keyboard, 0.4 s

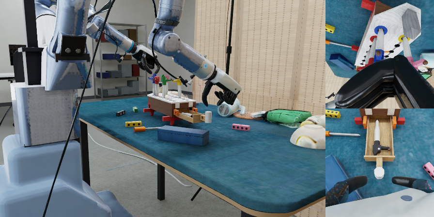R 164 152 916, -28 77 57, 90 0 44, 39, tips -7 92 121, -23 122 145, -25 79 89, -39 79 74, -58 82 68. L -43 71 1274, 46 75 -47, 68 4 73, 23, tips 3 97 120, 24 116 143, 24 77 86, 39 75 74, 56 75 66. Camera 266, 0 18 98, 100 0 0

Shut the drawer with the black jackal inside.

R> a4 f13 w7 z6 L> d1 r2 w63 i3 e2 l21 z15 thumb 1 -2 3 index 0 5 1
